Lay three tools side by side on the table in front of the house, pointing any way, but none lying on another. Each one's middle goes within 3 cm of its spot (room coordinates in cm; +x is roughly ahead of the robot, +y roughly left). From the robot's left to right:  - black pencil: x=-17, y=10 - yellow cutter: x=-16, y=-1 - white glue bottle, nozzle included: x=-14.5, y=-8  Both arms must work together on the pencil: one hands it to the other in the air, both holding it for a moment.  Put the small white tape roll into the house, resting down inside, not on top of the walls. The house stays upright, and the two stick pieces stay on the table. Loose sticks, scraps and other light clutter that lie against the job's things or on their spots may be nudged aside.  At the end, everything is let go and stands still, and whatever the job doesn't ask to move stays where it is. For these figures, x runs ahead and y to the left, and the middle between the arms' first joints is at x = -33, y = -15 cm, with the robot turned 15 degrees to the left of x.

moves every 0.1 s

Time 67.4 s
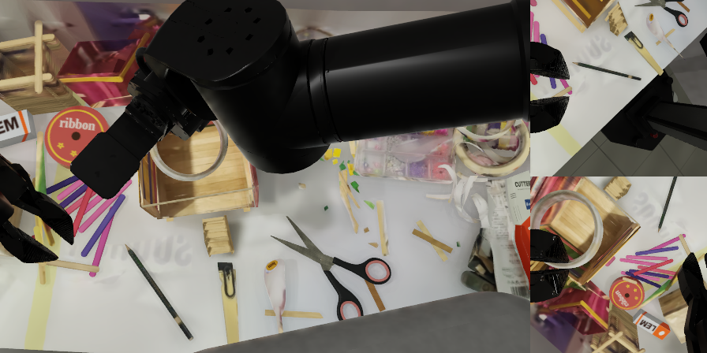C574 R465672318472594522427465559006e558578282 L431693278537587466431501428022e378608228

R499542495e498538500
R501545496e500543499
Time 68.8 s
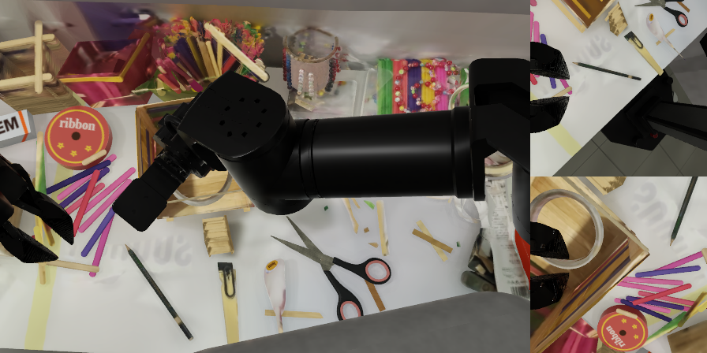C574 R465704318473594522426465558017e557608277 L431693278537587466431501428022e378608228

hold
hold
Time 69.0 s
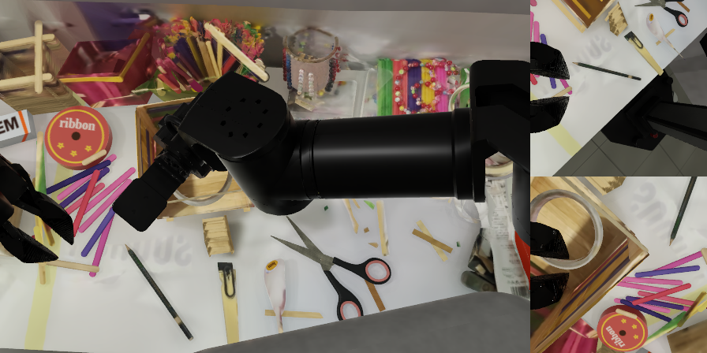C574 R465705318472594521426465558017e557609277 L431693278537587466431501428022e378608228

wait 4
R501487498
R503475497
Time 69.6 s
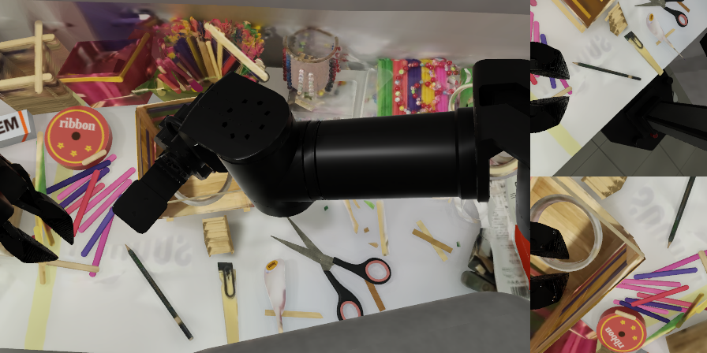C574 R466702316473594521426466558017e558607277 L431693278537587466431501428022e378608228

R503456499
R505445498
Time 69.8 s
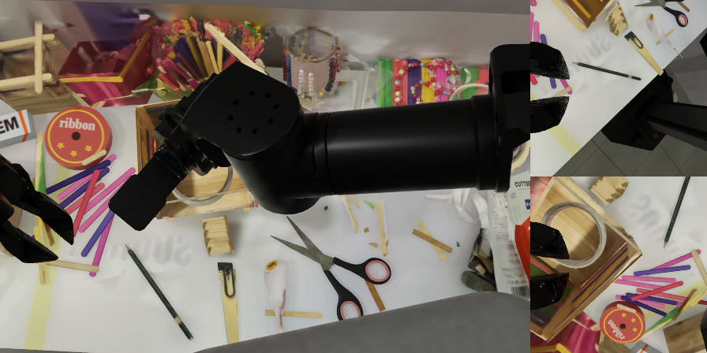C574 R467693316473594520426466559017e561604279 L431693278537587466431501428022e378608228

R504439498e518480505
R504439497e517482503
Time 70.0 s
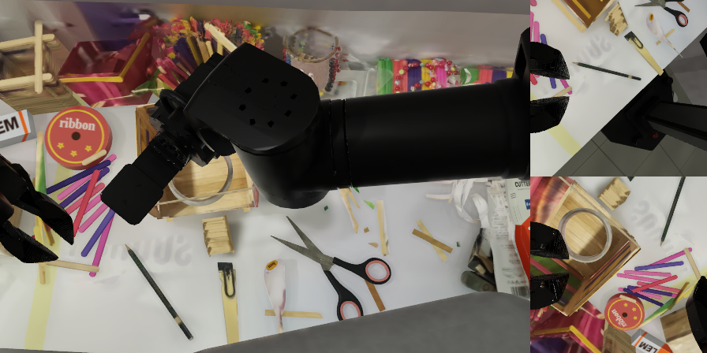C574 R468682315473594521426466558017e565599280 L431693278537587466431501428022e378608228

R515450489499503500500
R527458483498507498500
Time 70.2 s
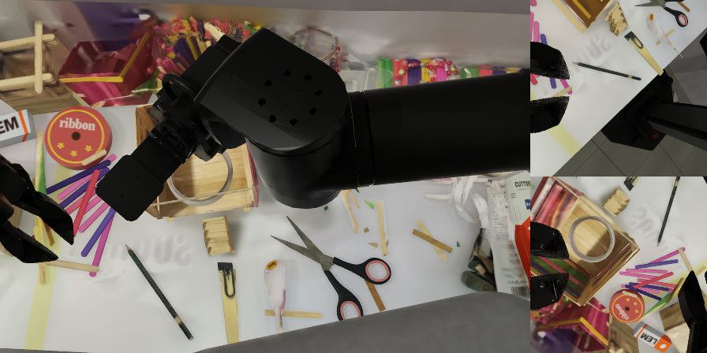C574 R473672312475595520428468562017e569596280 L431693278537587466431501428022e378608228

R538475476497510497500
R541484473497510497500
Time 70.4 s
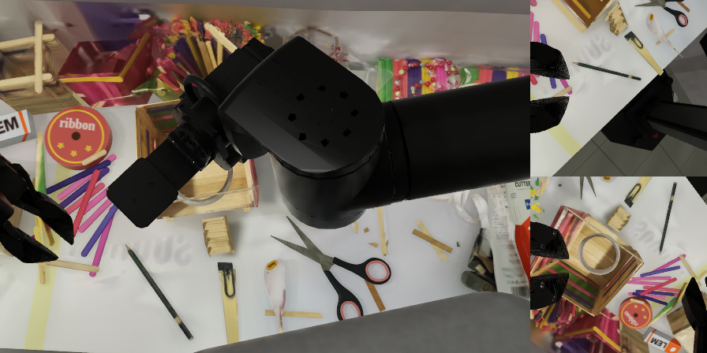C574 R481668308479596520433471568017e574593280 L431693278537587466431501428022e378608228

R534493476497508497500
R523493483499505498500
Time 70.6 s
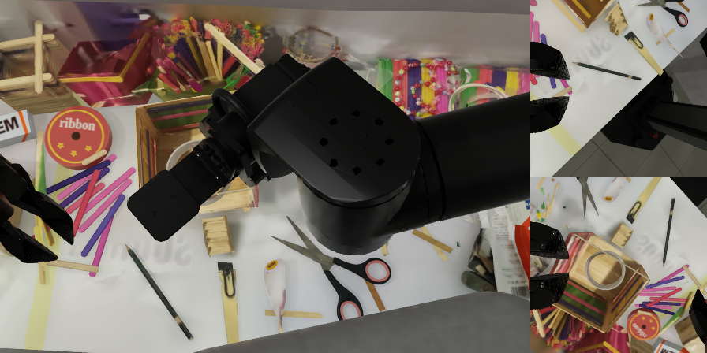C574 R488667303482596519436473572017e578593280 L431693278537587466431501428022e378608228

R511496491
R503498498
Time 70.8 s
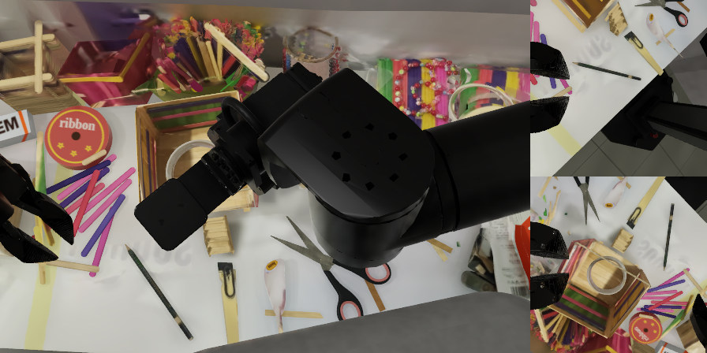C574 R489666302482597519437474573017e579592279 L431693278537587466431501428022e378608228

hold
hold
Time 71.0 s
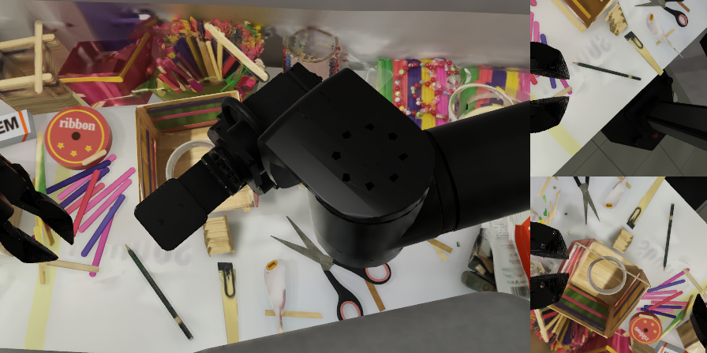C574 R489666302482597519437474573017e579592279 L431693278537587466431501428022e378608228

hold
hold
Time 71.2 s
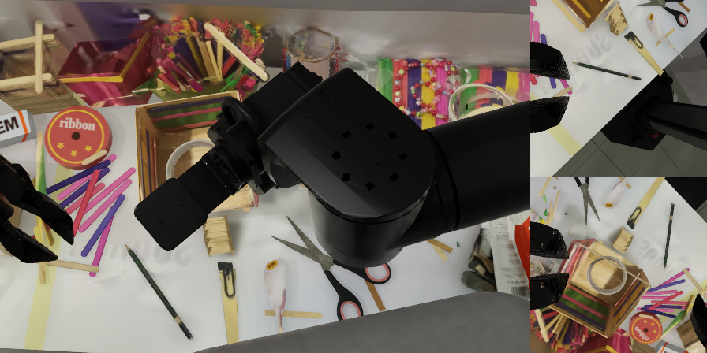C574 R489666302482597519437474573017e579592279 L431693278537587466431501428022e378608228

hold
hold
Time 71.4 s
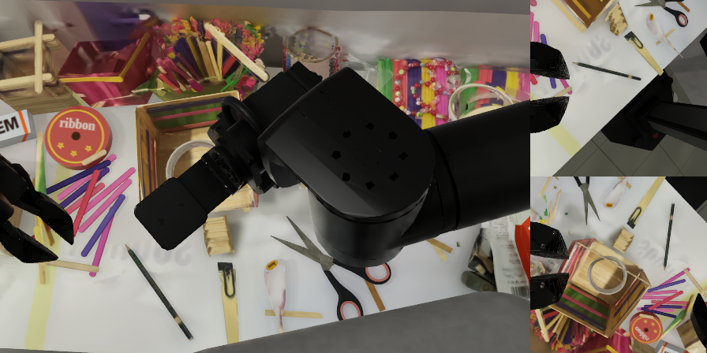C574 R489666302483597520437474573017e579592279 L431693278537587466431501428022e378608228

hold
hold
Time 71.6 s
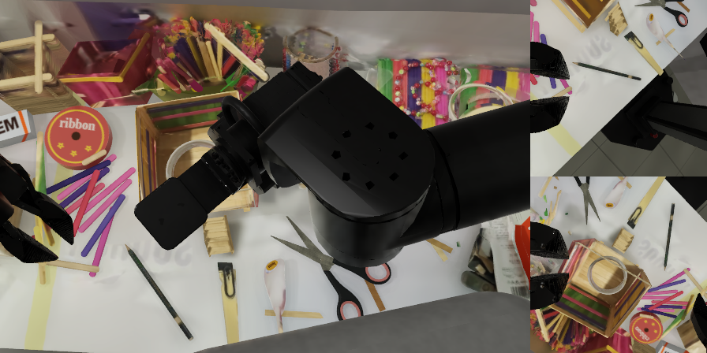C574 R489666302483597520437474573017e579592279 L431693278537587466431501428022e378608228

hold
hold
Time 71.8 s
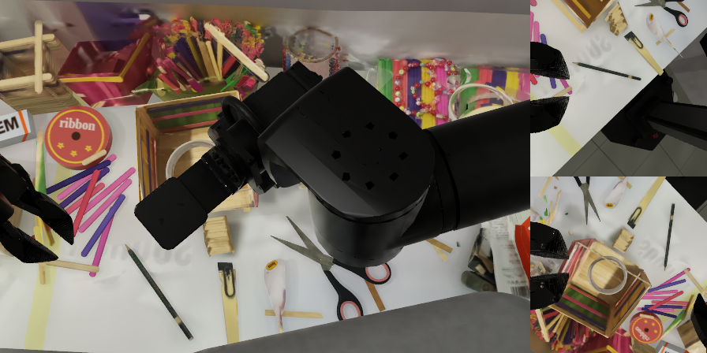C574 R489666302483597520437474573017e579592279 L431693278537587466431501428022e378608228

hold
hold
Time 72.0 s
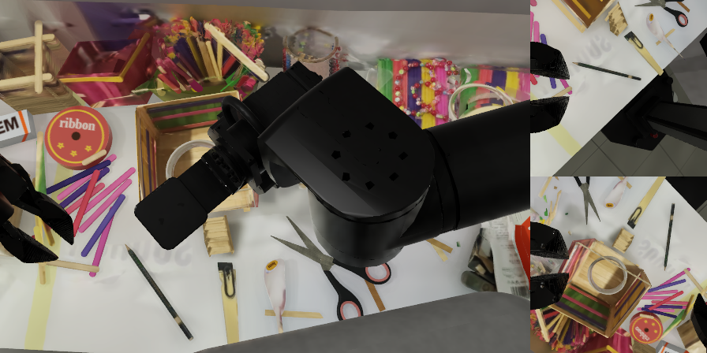C574 R489666302483597520437474573017e579592279 L431693278537587466431501428022e378608228

done
